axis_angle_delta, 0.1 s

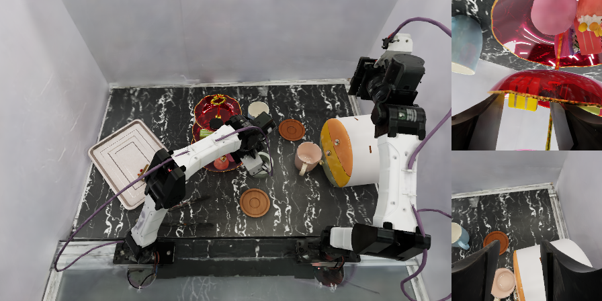R 379 -361 408, 94 -13 -32, -14 -99 0, 48. L 370 -9 145, 44 6 -89, -49 85 -19, 52. Camera -161 9 965, 50 2 -86, -1 -100 -3

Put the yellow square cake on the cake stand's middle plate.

right position: 0.0 0.0 0.0; rotation: 0.29 0.71 0.64 0.1; gripper: 4.8
left position: -0.2 0.4 1.4; rotation: 0.65 -0.72 0.24 5.7; gripper: 5.2
